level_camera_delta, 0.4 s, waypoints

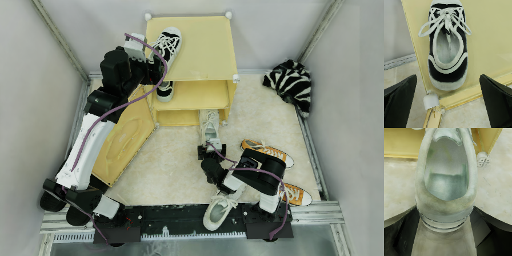R 84 947 412, -2 20 98, 100 -5 3, 68. L -143 561 537, 30 21 93, 95 0 -31, 85. Camera 996, 0 88 47, 100 0 0

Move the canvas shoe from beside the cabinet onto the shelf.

R495464547508500505482 L511520531496499501501
